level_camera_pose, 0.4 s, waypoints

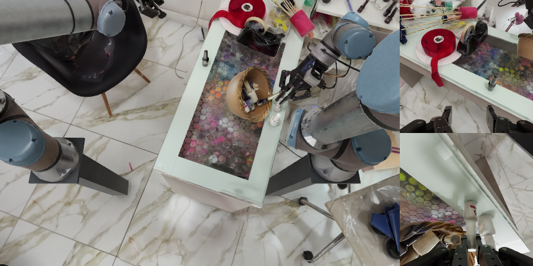R 289 823 406, -53 72 -45, 59 -7 -81, 13. L -122 677 662, 55 83 10, 17 1 -99, 50. Camera 897, 1 95 33, 100 -1 0
R572706352447572455559493419013 L470669415555583510517501401050

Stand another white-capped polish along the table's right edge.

R572703351447572455559493419000 L470669415555583511517501401050
